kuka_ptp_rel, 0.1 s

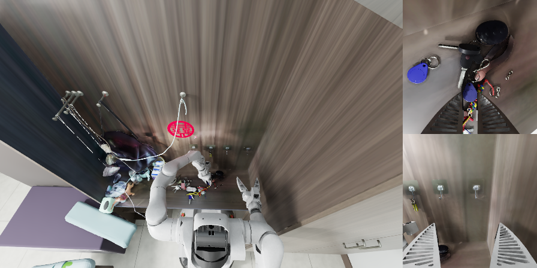R joints -143 5 8 -167 6 -24 6, 360 -258 340, 94 0 -34, -1 -100 -3, 119. L joints 0 13 103 -51 -120 60 15, 453 -6 21, -12 -24 -96, -40 -88 27, 27. Camera -121 28 1446, 62 2 -79, 3 -100 -1

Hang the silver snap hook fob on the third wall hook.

L: PTP_REL {A1 -0.36, A2 1.63, A3 -0.36, A4 -2.81, A5 -1.34, A6 -0.42, A7 2.59}
L: GRIP(20.3)
